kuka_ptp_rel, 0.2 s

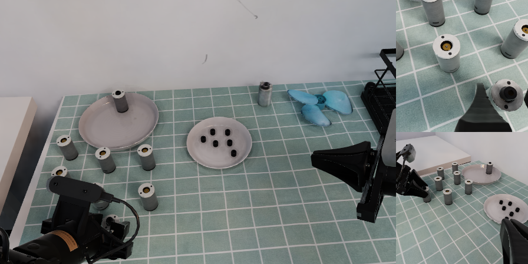R joints 4 82 -30 -78 -54 45, 297 -121 193, 50 81 -32, 85 -53 -1, 0. L joints -17 82 -18 0 -15 -1, 284 208 50, 65 -21 -73, -31 -95 0, 43. Camera 18 36 566, 67 3 -74, -1 -100 -5

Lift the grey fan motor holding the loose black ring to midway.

L: PTP_REL {A1 0.07, A2 2.28, A3 1.86, A4 0.32, A5 -6.02, A6 -0.19}
L: GRIP(44.3)
